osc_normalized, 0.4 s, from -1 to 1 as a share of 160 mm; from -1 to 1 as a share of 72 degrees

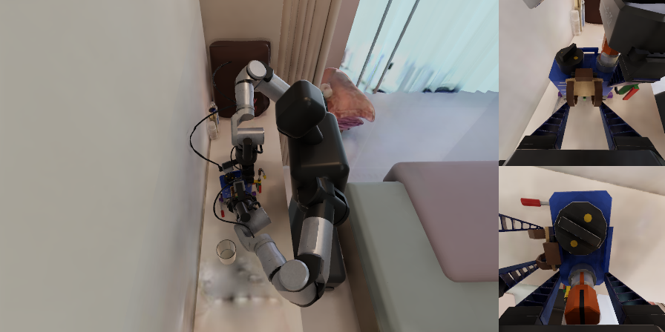R 253 -27 128, 8 2 -100, 23 -97 0, 76. L 284 56 115, 21 -80 -57, -97 -26 1, 58. Camera 231 654 1118, 1 -61 -79, -100 -1 0

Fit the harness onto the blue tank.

[0.000, 0.000, 0.000, 0.000, 0.000, 0.000, 0.33, 0.001, -0.003, 0.008, -0.002, -0.002, 0.000, 0.57]
